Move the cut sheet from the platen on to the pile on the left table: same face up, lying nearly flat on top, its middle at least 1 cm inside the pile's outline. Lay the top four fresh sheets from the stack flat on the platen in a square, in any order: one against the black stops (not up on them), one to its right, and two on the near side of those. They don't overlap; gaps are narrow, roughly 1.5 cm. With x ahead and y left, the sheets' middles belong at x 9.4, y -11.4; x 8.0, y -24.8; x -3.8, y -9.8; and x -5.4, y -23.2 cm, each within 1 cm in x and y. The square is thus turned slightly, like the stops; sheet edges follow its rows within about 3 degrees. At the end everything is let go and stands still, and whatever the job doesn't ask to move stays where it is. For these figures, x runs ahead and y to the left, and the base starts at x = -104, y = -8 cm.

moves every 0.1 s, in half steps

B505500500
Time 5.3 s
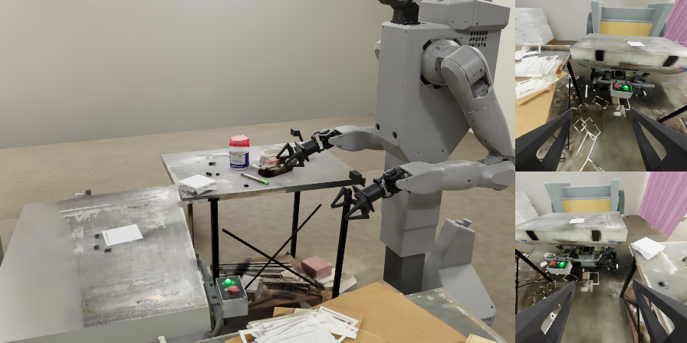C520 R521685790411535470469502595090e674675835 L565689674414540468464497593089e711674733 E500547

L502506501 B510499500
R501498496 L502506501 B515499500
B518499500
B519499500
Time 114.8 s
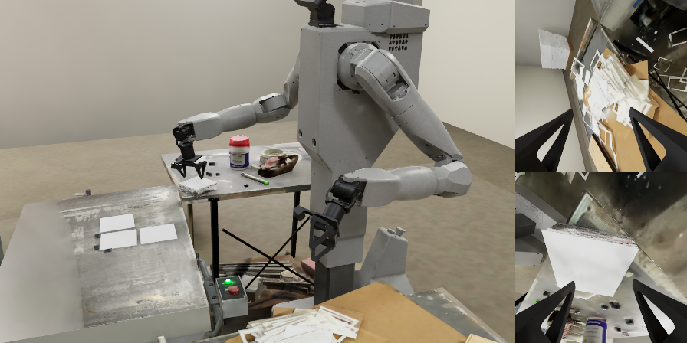C520 R427720834515599508414509550090e521652865 L537685595453561437516577562089e654665686 E500547

R507520492e501498503
R505512498
hold
hold
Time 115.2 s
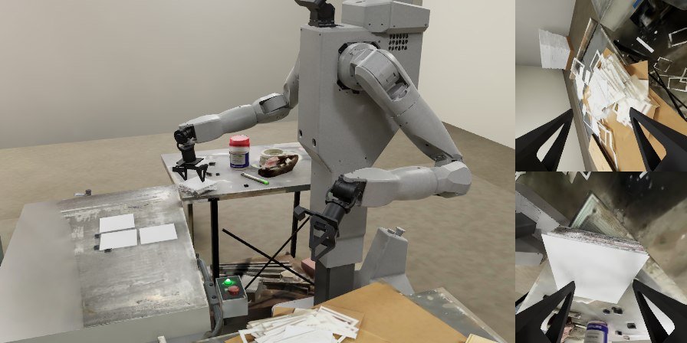C520 R429723833515599508413510549090e521652865 L537685595453561437516577562089e654665686 E500547

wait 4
R500498500
hold
hold
hold
R500498500498500499460
R500498500498500499460
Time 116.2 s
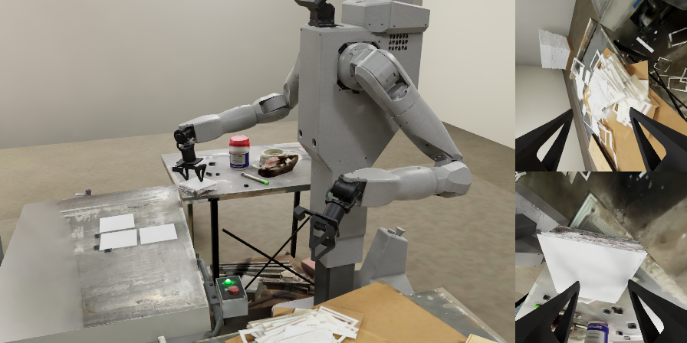C520 R429723833515599507414510550075e521652865 L537685595453561437516577562089e654665686 E500547

R500500500500500500460
R500502500500500500460
R500500500500500500472
R502500501500500500489
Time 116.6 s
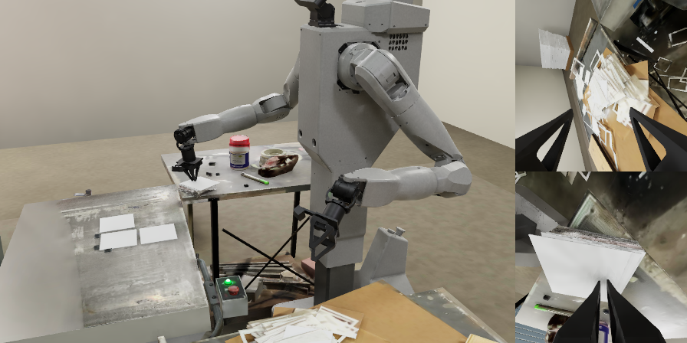C520 R428723833515599507414510550009e521652865 L537685595453561437516577562089e654665686 E500547

hold
hold
hold
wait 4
R500500500500500500540
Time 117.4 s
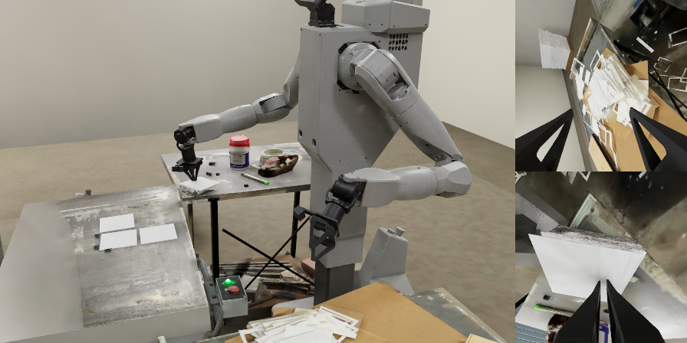C520 R428723833515599507414510550017e521652865 L537685595453561437516577562089e654665686 E500547

R498500499500500500540
R500500500500500500538
R498500499500500500519
R498500499500500500508
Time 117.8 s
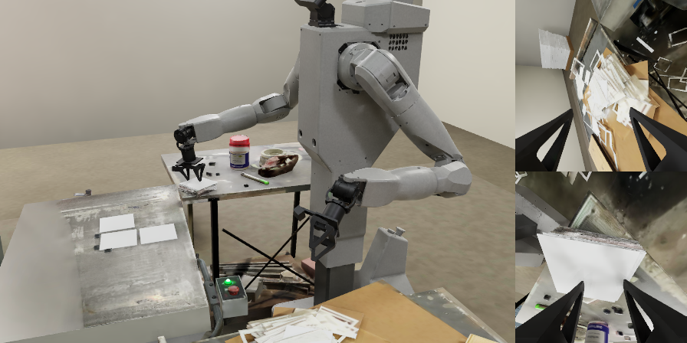C520 R429723833515599507414510550061e521652865 L537685595453561437516577562089e654665686 E500547

hold
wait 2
R499502502
R499504502
hold
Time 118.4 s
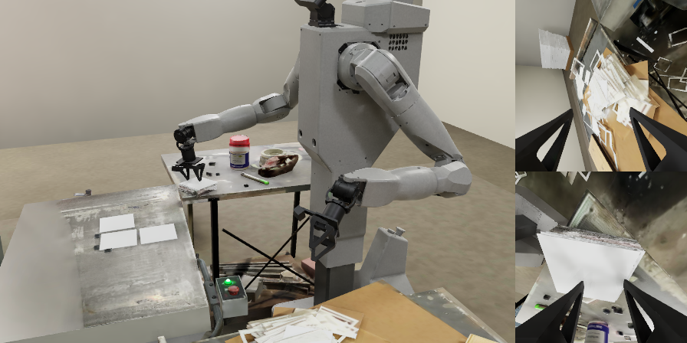C520 R428723834515599507414510550062e521652865 L537685595453561437516577562089e654665686 E500547

hold
R502500501500500500460
R502500501500500500460
R501500498500500500475
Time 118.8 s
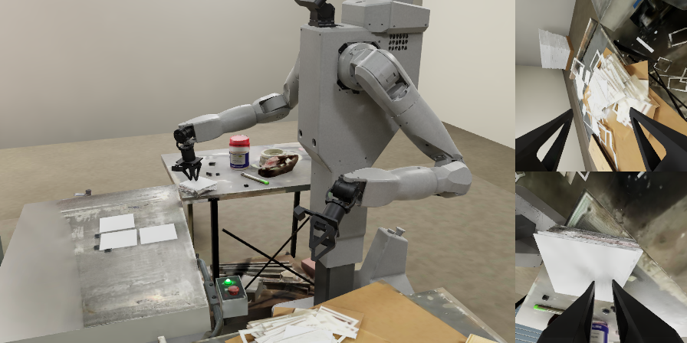C520 R428723834515599507414509550022e521652865 L537685595453561437516577562089e654665686 E500547

hold
hold
hold
hold
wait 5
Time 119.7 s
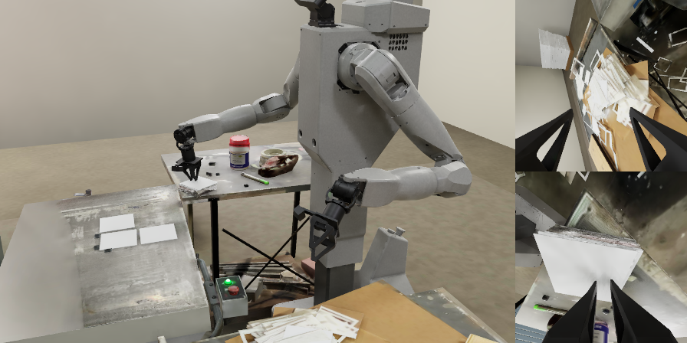C520 R428723834515599507414509550021e521652865 L537685595453561437516577562089e654665686 E500547

R500494500500500500513
R499490502500500500513
R499484504500500500527
R497480503500500500522
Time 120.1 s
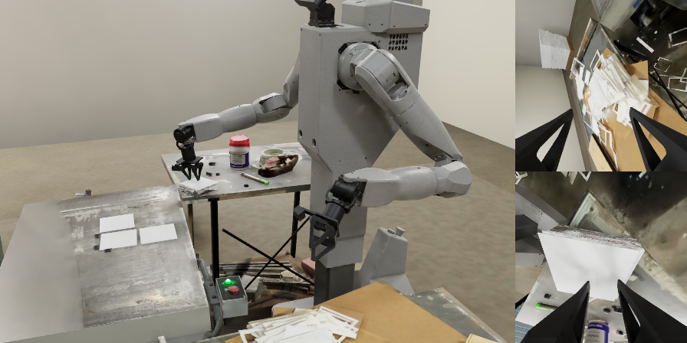C520 R428721834516599507414510550048e521652866 L537685595453561437516577562089e654665686 E500547

R494482504502500501532
R494486506502500501522
R494492504499500502525e493484512
R495496502499500502516e494486511
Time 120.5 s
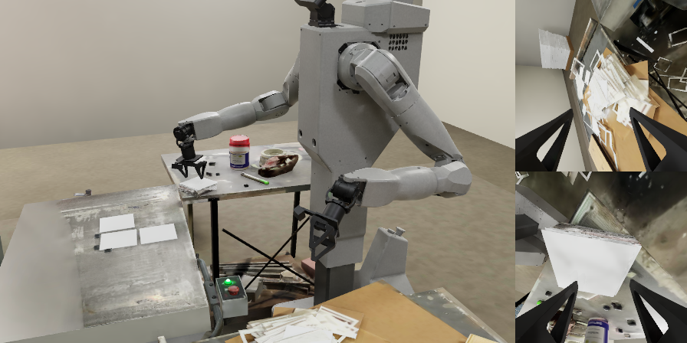C520 R428720834516598506414511550084e520650867 L537685595453561437516577562089e654665686 E500547

R497502503502500501509
R501508498
R501508496
R501510496
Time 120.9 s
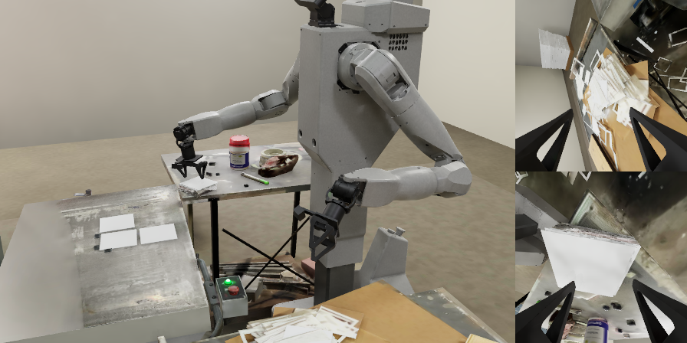C520 R428720834516599507414510550089e520649868 L537685595453561437516577562089e654665686 E500547

R503514499
R504516495
R506514496
R503508497
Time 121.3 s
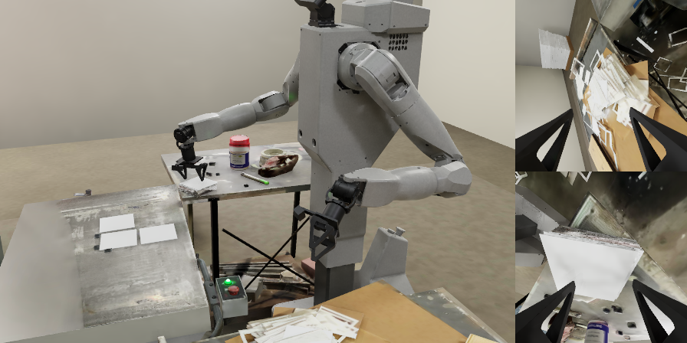C520 R428722833515599506414510550089e520650867 L537685595453561437516577562089e654665686 E500547

R502506501
hold
hold
hold
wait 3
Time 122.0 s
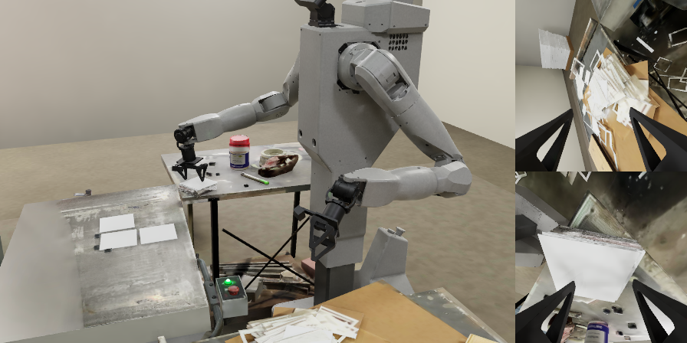C520 R428722833515599507414510550089e520651867 L537685595453561437516577562089e654665686 E500547

hold
hold
R500502500
R500504500
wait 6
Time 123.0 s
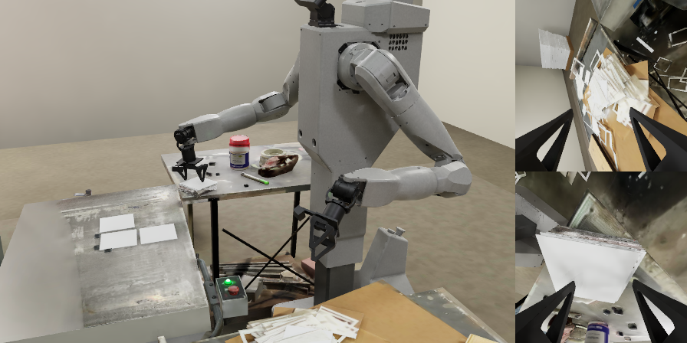C520 R428723833515599507414510550089e520651867 L537685595453561437516577562089e654665686 E500547

R498500499500500500460
R498500499500500500460
R500500500500500500460
R501500498500500500460
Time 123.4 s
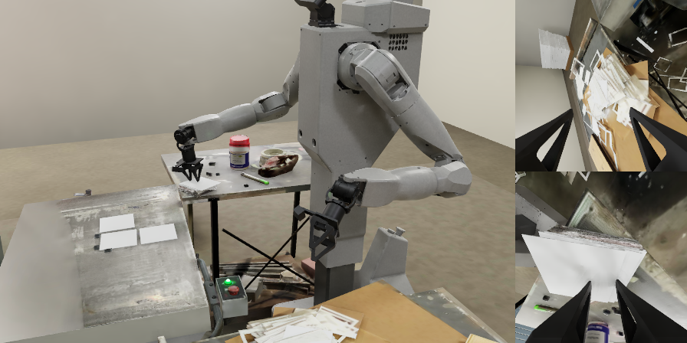C520 R429723834515599507414510550038e520651867 L537685595453561437516577562089e654665686 E500547

R501500498500500500472
R498500499500500500489
R501500498
hold
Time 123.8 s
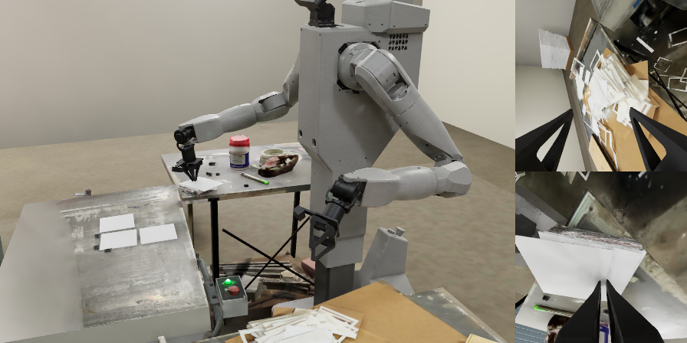C520 R428723834515599507414510550008e520651867 L537685595453561437516577562089e654665686 E500547

hold
hold
R497488501500500500523
R497474503500500500523
R505472498503500510512
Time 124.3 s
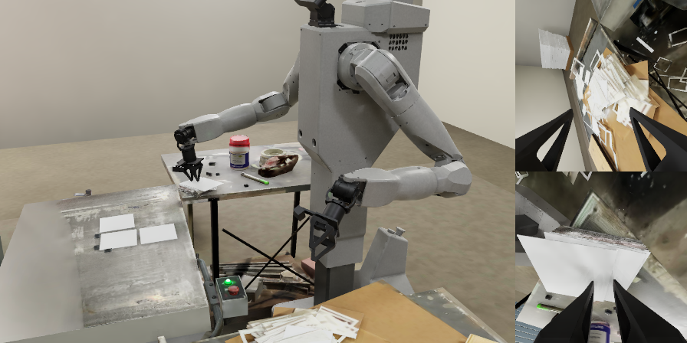C520 R429722832515599507414510550030e521652866 L537685595453561437516577562089e654665686 E500547

R512474491508502518500
R528488487513502522500
R541504468511502523500
R559520453512502526500e614594420
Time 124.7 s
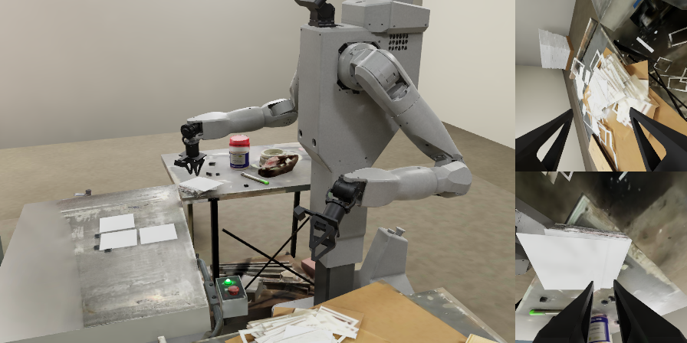C520 R430717832499599517414491551031e531659861 L537685595453561437516577562089e654665686 E500547

R559514453514504533500e627596401
R555508458516504538500e637592386
R555500460520506544500e645584374
R562500457522506546500e658576363
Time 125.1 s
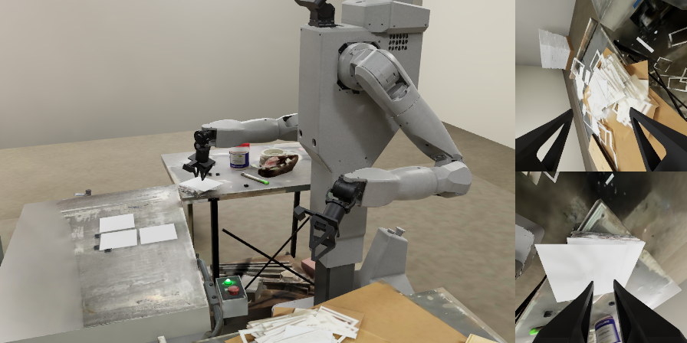C520 R436718827483595525418472550031e547671848 L537685595453561437516577562089e654665686 E500547

R571502451523506549500e670566353
R577500451526506552500e680554344
R579498452527508554500e686542333
R581494453528508557500e691528324
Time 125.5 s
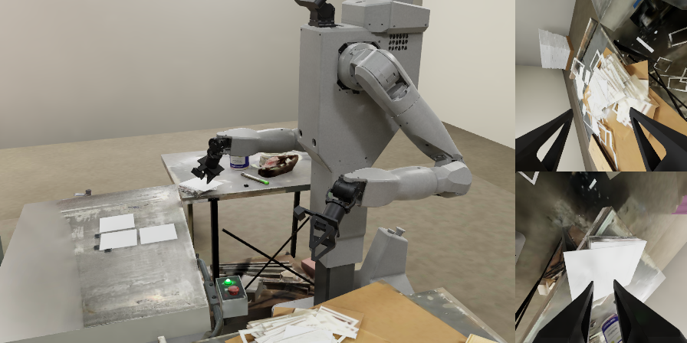C520 R441719822467589532425455548031e562678835 L537685595453561437516577562089e654665686 E500547

R583492451530508560500e692512314
R586490450530508560495e689498307
R585490454528510557495e679486303
R579488458527510550500e660478311
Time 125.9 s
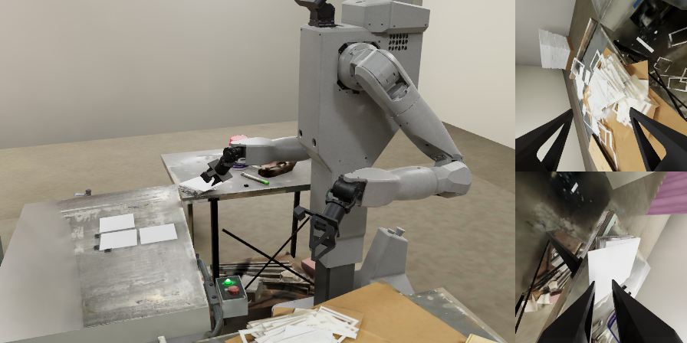C520 R448719816449575542438434542026e581680816 L537685594453561437516577562089e654665686 E500547

R570488466525508547500e638472322
R562492469524508545500e620468344
R545498480518508534500e587472376
R532506488513506524500e556480410
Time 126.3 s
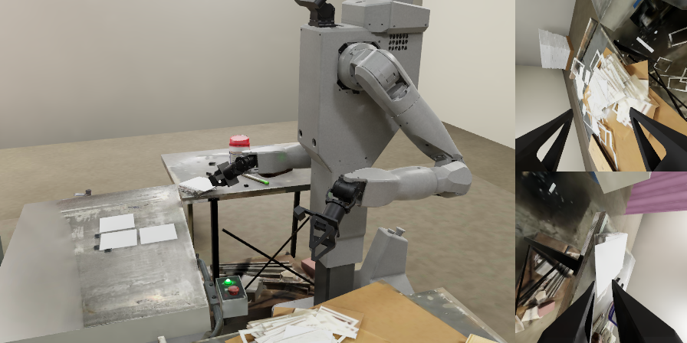C520 R453717813436557551455418535026e594678799 L537685594453561437516577562089e654665686 E500547

R518514498506504513500e528488446
R505522504
R493514512
R492504516504500501500
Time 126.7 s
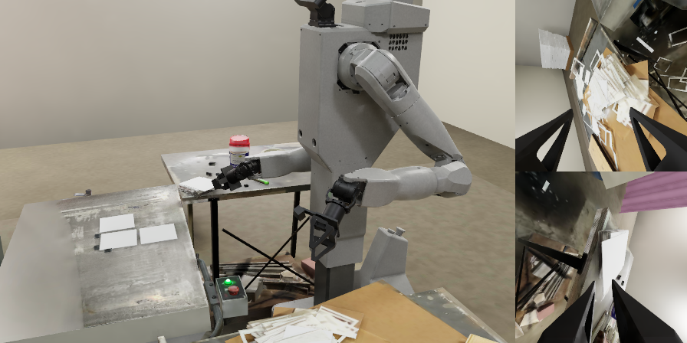C520 R455720813436555553457417535026e598676793 L537685594453561437516577562089e654665686 E500547

R494502506
R494500504
R494498504
R497498503
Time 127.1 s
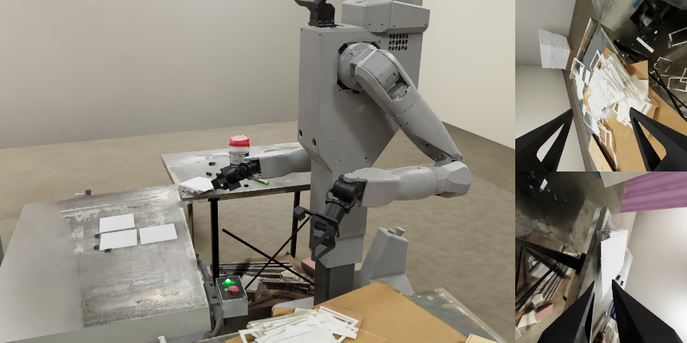C520 R455720813435555553458416534026e597676793 L537685594453561437516577562089e654665686 E500547

hold
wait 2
R495510507502496507500
R491520512503490514500
R495530515504490512500
